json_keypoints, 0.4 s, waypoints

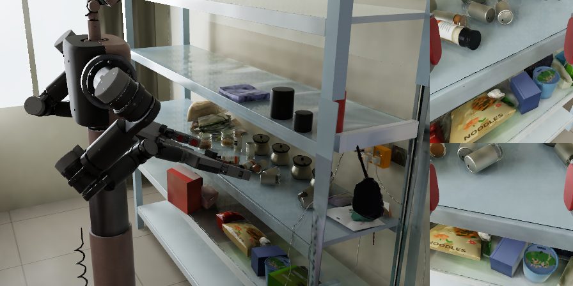R 456 -116 139, 86 26 -43, 27 -96 -3, 106. L 408 178 132, 77 -56 -30, -59 -81 -3, 105. Base. Camera -314 -1641 869, 38 86 -34, 91 -41 0
{"right": {"points": [351.8, -147.0, 191.2, 438.5, -55.6, 141.1, 472.5, -176.8, 137.2]}, "left": {"points": [315.4, 245.2, 167.4, 371.2, 127.6, 130.1, 445.4, 228.5, 133.6]}, "base": [0.0, 0.0, 0.000]}

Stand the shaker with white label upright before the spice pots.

{"right": {"points": [352.0, -147.1, 191.4, 438.5, -55.6, 141.3, 472.6, -176.8, 137.3]}, "left": {"points": [315.4, 245.1, 167.6, 371.2, 127.7, 129.9, 445.3, 228.5, 133.5]}, "base": [17.7, -7.9, 0.000]}
